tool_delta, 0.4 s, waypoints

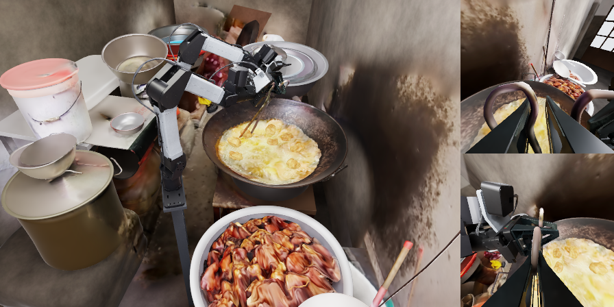R 144 576 1121, 72 22 66, 52 46 -72, 6. L 212 590 1135, 51 23 -83, -82 -15 -55, 24. Camera 948, 0 63 78, 100 0 0

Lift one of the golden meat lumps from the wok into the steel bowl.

R521503497497497503494 L529500490501502501499
